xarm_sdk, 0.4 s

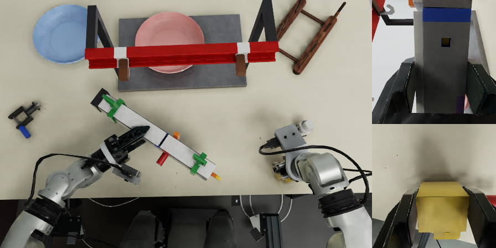R 273 -260 31, 23 9 -97, 36 -93 0, 44. L 322 72 129, 58 -82 3, 3 -1 -100, 41. Camera 136 -21 830, 28 1 -96, 2 -100 0
right.set_servo_cartesian([273.5, -259.8, 30.9, -179.9, -14.5, 21.2])
right.set_gripper_position(405)
left.set_servo_cartesian([322.4, 72.2, 128.7, -88.5, 1.1, -144.6])
left.set_gripper_position(381)

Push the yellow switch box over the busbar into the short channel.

right.set_servo_cartesian([280.9, -240.6, 57.3, -176.9, -18.6, 20.8])
right.set_gripper_position(0)
left.set_servo_cartesian([322.3, 72.1, 128.7, -88.5, 1.1, -144.6])
left.set_gripper_position(0)
